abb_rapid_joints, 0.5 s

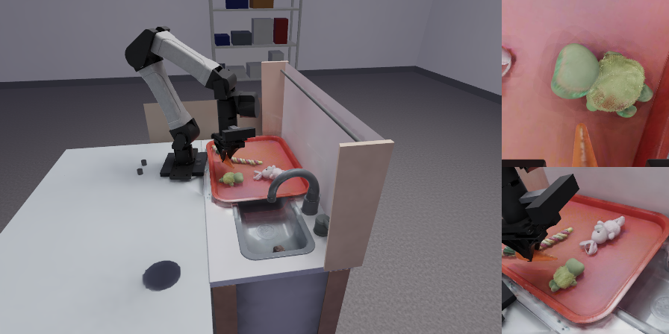R joints -18 66 37 -57 10 49, 142 -41 47, 3 -18 -98, -92 -38 4, 14. Camera 193 -913 524, 3 86 -51, 100 -4 0
MoveAbsJ [-18.1,65.6,37.1,-56.6,9.5,49.0], vmax, fine, tool0;
g_MoveTo 14.3;

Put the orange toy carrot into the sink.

MoveAbsJ [-43.2,78.3,56.7,-62.6,4.4,29.3], vmax, fine, tool0;
g_MoveTo 0.0;
